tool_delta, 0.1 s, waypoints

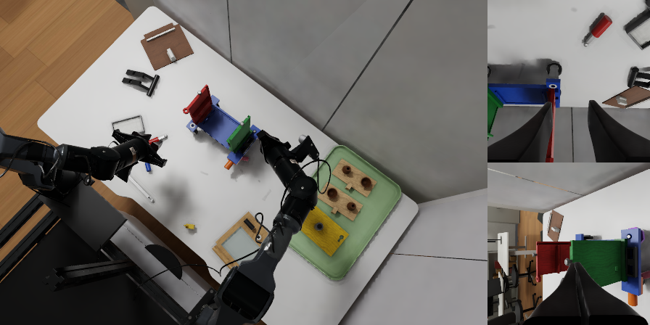R 51 940 279, -38 53 76, 46 82 -34, 0. L -262 1021 285, 29 83 48, -84 -1 54, 35. Camera 1191, 0 98 22, 100 0 0

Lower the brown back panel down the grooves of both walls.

R500500500500500500500 L496556481481499476493
